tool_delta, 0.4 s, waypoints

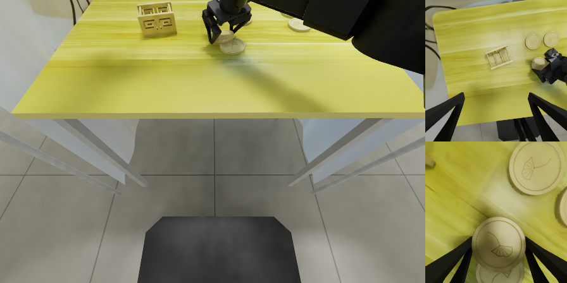R 28 293 540, -18 95 27, 81 -1 59, 76. L -197 38 523, 5 95 31, 99 -1 -13, 99. Base. Camera 310, 0 87 49, 100 0 0

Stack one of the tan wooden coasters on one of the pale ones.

R484511478498513503487 L500500500 B500500501
